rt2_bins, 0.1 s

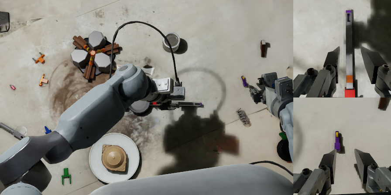R 345 -394 49, 52 5 -85, 10 -99 1, 29. L 325 -126 48, -9 -53 -84, -99 16 0, 31. Camera 117 19 1204, 20 -3 -98, -14 -99 0

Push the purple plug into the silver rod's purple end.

0 128 128 128 128 128 128 180 128 128 128 128 128 128 175
